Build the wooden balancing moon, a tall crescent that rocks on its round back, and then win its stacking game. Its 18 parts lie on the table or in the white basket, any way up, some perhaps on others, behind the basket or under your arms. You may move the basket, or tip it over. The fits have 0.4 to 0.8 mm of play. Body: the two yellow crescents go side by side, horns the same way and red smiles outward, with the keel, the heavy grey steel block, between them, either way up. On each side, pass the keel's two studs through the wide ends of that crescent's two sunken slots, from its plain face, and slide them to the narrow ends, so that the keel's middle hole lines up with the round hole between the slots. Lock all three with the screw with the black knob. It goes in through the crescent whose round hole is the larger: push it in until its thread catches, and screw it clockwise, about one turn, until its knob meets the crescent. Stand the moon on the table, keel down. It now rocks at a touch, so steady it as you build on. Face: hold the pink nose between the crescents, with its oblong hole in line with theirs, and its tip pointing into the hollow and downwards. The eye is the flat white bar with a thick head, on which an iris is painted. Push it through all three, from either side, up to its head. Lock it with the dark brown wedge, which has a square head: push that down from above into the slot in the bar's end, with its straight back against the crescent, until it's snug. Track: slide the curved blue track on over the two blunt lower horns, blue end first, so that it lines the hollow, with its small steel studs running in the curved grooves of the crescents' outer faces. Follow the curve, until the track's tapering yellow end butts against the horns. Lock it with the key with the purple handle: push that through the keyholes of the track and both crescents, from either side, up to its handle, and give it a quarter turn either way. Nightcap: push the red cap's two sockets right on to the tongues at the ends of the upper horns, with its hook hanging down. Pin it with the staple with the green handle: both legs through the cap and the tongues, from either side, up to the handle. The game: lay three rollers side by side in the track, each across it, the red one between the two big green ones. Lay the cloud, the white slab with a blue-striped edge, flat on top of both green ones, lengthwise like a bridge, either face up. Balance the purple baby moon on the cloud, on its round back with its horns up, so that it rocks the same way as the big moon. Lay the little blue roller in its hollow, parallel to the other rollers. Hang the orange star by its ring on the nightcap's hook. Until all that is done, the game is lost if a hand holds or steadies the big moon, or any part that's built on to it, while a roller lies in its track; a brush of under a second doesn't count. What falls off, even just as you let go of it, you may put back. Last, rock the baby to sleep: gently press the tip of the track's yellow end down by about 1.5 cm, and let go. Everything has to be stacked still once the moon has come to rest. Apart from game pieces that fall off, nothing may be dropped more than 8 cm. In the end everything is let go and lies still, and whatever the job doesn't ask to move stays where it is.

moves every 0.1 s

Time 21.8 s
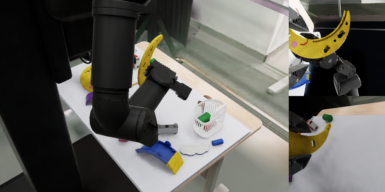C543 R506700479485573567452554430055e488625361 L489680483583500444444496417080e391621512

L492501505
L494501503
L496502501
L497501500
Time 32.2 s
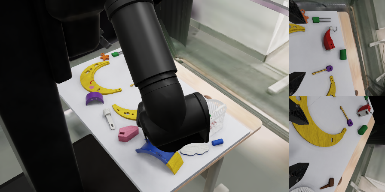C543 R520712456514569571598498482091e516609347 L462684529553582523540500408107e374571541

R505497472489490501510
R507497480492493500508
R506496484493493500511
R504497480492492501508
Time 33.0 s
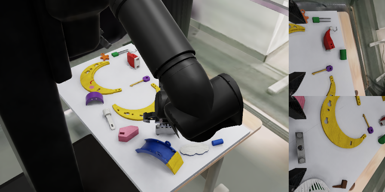C543 R523711440501583556600499500108e527597343 L462684529553582523540500408107e374571541

R503498490496496500500
R503498493497497500500
R502499494497497500500
R501499495497497500500
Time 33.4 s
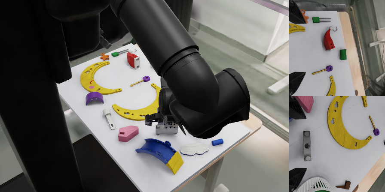C543 R524711436498586552600499505108e529595343 L462684529553582523540500408107e374571541

R501499494497497501500
R501499494498497501500
R501499496
hold
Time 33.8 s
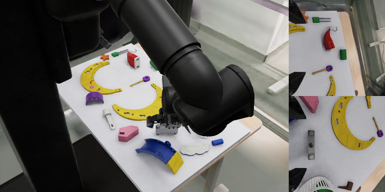C543 R525711434496587549600500508108e530594343 L462684529553582523540500408107e374571541

hold
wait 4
R500510504500500500494
R500518507500500500494
R498517508501501501495
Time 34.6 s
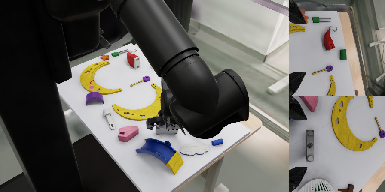C543 R524715436496587549600500508104e529597344 L462684529553582523540500408107e374571541

R499514507
R500513506
R500510506
R500507505
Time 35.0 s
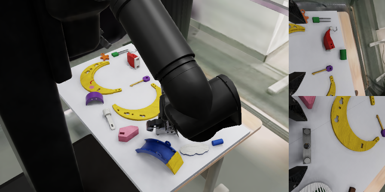C543 R524720438496587550600500508102e527601346 L462684529553582523540500408107e374571541

R500506503
R500506503
R500507504
R500507504
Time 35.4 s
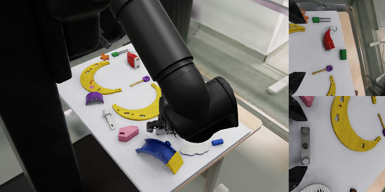C543 R524722438496587550600500508102e526603347 L462684529553582523540500408107e374571541

R500506504
R500503502
hold
hold
hold
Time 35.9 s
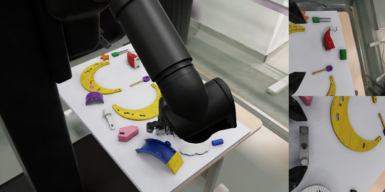C543 R524723439496587550600500507102e526604348 L462684529553582523540500408107e374571541

R500500501500500500460
R500500501500500500460
R499500501500500500460
R500500500500500500460
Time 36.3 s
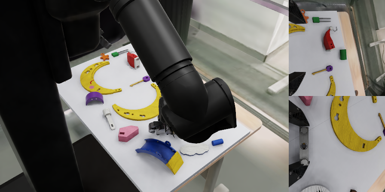C543 R524723439496587550600500508084e526604348 L462684529553582523540500408107e374571541

R500500500500500500460
R500500500500500500460
hold
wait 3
R499492501 L509505489496501501483
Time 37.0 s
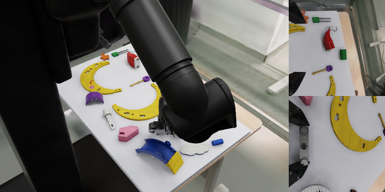C543 R524723439496587550600500508084e526604348 L462685528552583522540499408106e374573541

R499484501 L519510478492502501483
R499479503 L526510476491501500486
R494485509501502499490 L526510477491501500476
R486491515501504499490 L526510477491501500481
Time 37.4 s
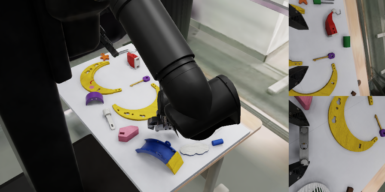C543 R522718440498587549600499506084e527602347 L471690518551586509538487408083e375584537

R479493519501505500490 L526510477492501501486
R476495522501506501490 L526511477491501501477
R474497523501507501490 L526511477491501500482
R472498524502507500490 L525511477491502500487
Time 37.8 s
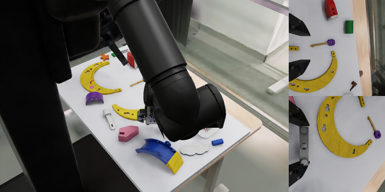C543 R513717447503587549600499497084e521609350 L481695507550587497536476410059e380597533

R472498524501507500490 L525511475491502501478
R470499523501506501490 L525511476491501501481e518530486
R470498524502506501490 L525511475491501501486e519529485
R472500522501507501490e470520512 L524512476491501501477
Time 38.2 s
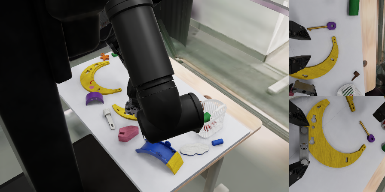C543 R502717455508587549599498487084e512617354 L490700497548586484534465413037e387609528

R471500521500507501490e467520514 L525511477491501500481
R473499522501507500490 L524512476491501501486
R484499515501504500490 L524512475491502501481
R493499506 L524512474490502501484
